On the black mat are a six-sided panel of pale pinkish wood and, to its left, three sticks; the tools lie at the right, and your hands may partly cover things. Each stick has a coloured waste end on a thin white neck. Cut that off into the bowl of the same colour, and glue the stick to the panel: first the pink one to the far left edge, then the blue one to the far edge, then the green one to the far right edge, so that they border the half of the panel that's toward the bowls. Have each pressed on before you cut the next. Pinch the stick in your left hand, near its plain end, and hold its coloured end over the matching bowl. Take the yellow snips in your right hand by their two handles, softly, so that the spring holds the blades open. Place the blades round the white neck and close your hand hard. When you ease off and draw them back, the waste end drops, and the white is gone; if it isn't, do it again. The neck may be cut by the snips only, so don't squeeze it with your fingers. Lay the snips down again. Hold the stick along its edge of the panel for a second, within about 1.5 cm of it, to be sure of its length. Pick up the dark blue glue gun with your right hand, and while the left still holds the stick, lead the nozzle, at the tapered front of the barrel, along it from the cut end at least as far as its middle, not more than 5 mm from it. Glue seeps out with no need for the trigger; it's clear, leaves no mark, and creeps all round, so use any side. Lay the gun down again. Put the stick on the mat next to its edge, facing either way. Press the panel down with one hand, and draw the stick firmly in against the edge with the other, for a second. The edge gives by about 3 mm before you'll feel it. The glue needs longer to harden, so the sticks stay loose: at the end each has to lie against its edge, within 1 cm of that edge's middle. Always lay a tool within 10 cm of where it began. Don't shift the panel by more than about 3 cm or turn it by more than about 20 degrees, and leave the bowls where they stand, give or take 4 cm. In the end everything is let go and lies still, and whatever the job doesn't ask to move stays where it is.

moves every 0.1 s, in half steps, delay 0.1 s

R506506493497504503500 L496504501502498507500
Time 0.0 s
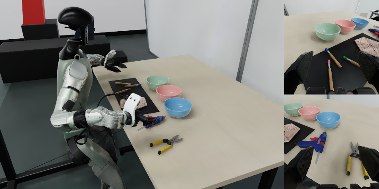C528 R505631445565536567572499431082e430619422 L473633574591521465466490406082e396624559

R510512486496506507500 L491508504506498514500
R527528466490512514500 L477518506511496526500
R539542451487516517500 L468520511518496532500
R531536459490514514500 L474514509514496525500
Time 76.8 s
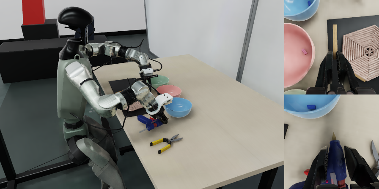C528 R524652465546583530552502415029e469609430 L508645520520579442403506475007e456596558

R506510493 L495526509501508496494
R504506495 L494524505503508497494
R504502495 L495524503503508497494
R503504497 L495528503503508497494
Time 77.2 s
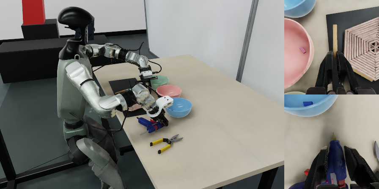C528 R525655465547583530552501414029e469610430 L508648522520578441403509478007e456599558

R504504495 L493526502501510496494
R503502497 L493524502502508499494
R504502495 L494522500502508499494
R503504497 L494522498502508499494
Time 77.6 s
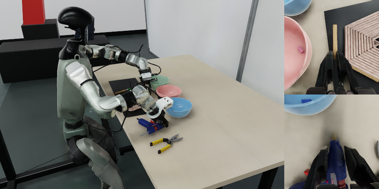C528 R525656465547583530552501414029e468611431 L508651523520578440402512482007e455601558

R504502495502502501519 L492520500502508499494
R502500494502502501519 L492516500
R500500494501502502516 L492512500
R501496496 L494510500
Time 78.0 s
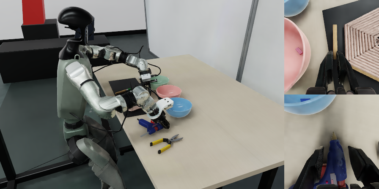C528 R525657465547583530552501414045e468611431 L508653523520578440402514485007e456602558

R501496496 L494510500
R501496496 L492512500
R503496497 L494508498
R502496499 L497506497
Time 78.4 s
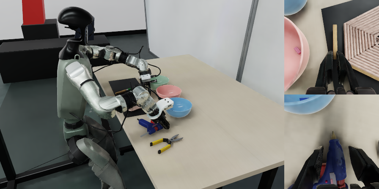C528 R525657465547583530551502414046e468611431 L508653523519578440402513486007e456602557

hold
hold
hold
hold
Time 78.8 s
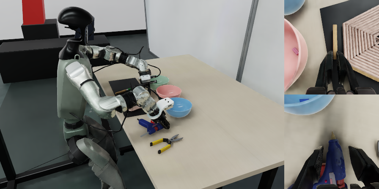C528 R525657465547583530551502414046e468611431 L507654523519578441402513486007e456603557

R500484500 L499508502
R498470501 L499516502
R485452516501498496500 L501516502
R474442532504498493500 L501512502500498500494
R467440541505498491500 L501508502
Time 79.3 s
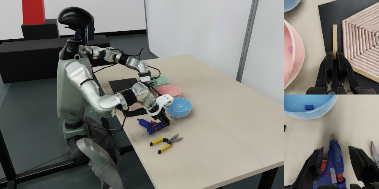C528 R524651466548582530551502414046e468610430 L507656523518578440402513486007e456604557

R457458548507498492500 L499506502
R447474560510498488500 L499504502
R444484563510496488500 L499504502
R446486565511496484484 L499504502500498500514
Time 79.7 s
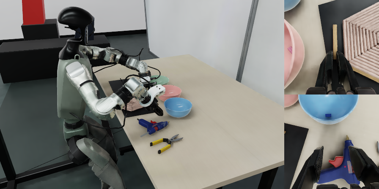C528 R517644474553578534552502415046e466613430 L507656523519578440402513486007e456604557

R446492565511496484484 L499504502500498500508
R446498565510498486490 L499502502500498500505
R444500565510498486485 L499496502
R439504566510496488486 L499492502
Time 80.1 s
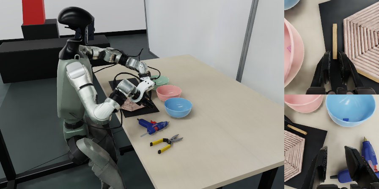C528 R509642485559570539554502416029e463620432 L507657523519578440402513485015e456604557

R440506564508496488492 L501490504
R444504563506494485488 L508482500501500496500
R440508564506492487489 L514474494500502494500
R440510562504492487495 L517468490498502491500
